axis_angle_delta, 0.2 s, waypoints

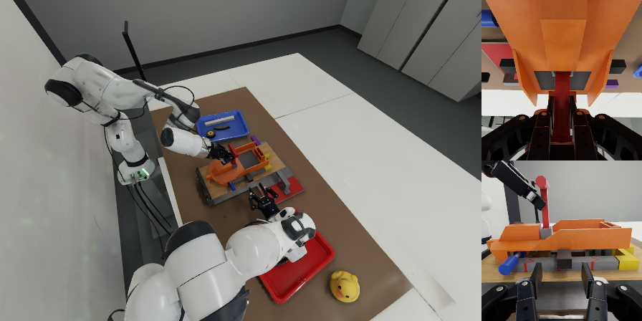R 510 -131 130, -3 100 1, 100 3 -2, 51. L 458 29 211, 71 1 -71, -2 100 -1, 20. Camera 245 -528 951, 26 55 -79, 90 -43 0

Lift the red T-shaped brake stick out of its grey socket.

right position: 0.2 2.2 -0.8; rotation: -0.57 -0.75 -0.34 1.2; gripper: 5.0
left position: 0.0 0.0 0.0; rotation: 0.53 -0.76 0.38 0.1; gripper: 0.0
